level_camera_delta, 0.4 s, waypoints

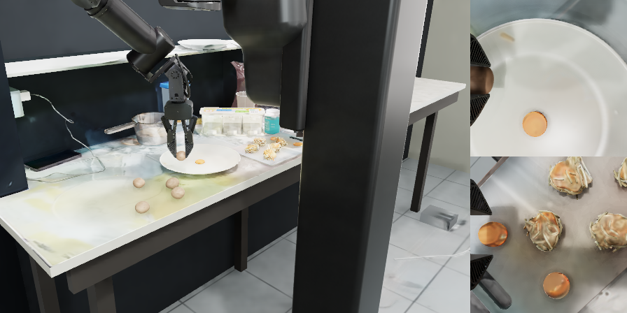R 229 462 1430, 0 100 0, -2 0 100, 40. L -163 458 1203, 0 100 0, 100 0 2, 27. Camera 517, 0 36 93, 100 -1 0

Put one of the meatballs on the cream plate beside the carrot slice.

R499517498500499500501 L500520503500499501493
